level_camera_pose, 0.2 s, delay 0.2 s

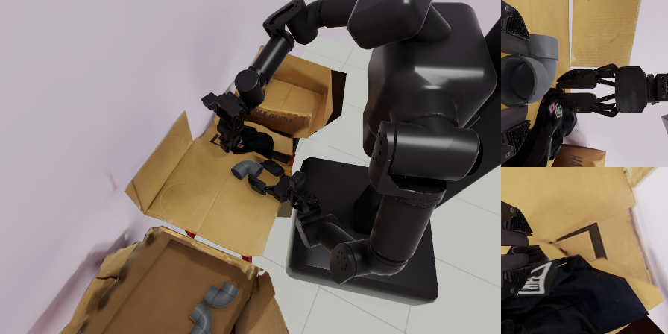R -78 915 647, -5 99 9, 73 -2 68, 9. L 18 914 539, -76 10 64, 64 0 76, 58. Camera 1031, 0 86 52, 100 0 0
R481729412495599509573498568009 L505728385424510564564500576058

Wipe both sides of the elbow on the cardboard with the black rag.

R486717417486599500573510568000 L505728385424510564564500576017
